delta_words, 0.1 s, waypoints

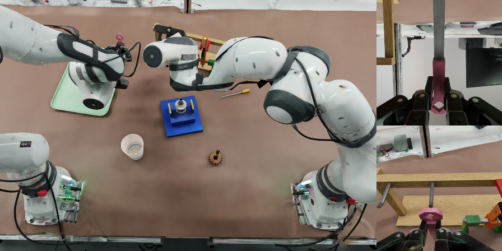R -42 931 821, 17 70 69, 97 1 -24, 14. L -271 890 808, 11 24 96, -99 1 11, 13. Camera 1100, 2 90 44, 100 -2 0

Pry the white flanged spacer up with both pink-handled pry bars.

R left 2 tipaway 0 close 14 L right 0 tipaway 0 close 13
